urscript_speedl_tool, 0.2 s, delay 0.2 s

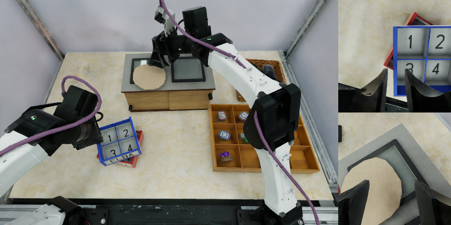R -60 493 519, -85 38 37, 46 17 87, 65. L -251 565 234, -17 87 47, 94 0 34, 25. Camera 709, -2 87 50, 100 2 0

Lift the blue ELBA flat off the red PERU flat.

speedl(in_tool([0.002, 0.000, -0.002, -0.02, 0.01, 0.00]), a=5) # right
rq_move(63) # right
speedl(in_tool([0.000, 0.000, 0.000, 0.00, 0.00, 0.00]), a=5) # left
rq_move(179) # left
